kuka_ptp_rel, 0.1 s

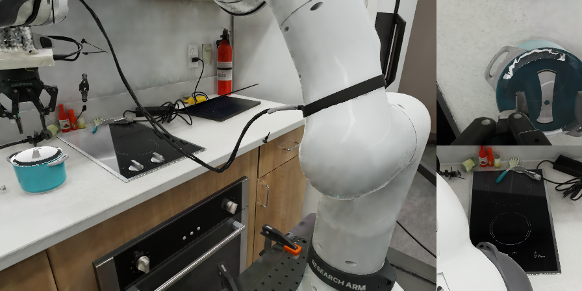R joints -3 32 32 -80 -17 107 49, 653 249 358, -1 0 -100, 32 95 0, 42. Camera -107 419 587, 64 -67 -39, -72 -69 0

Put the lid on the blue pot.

END
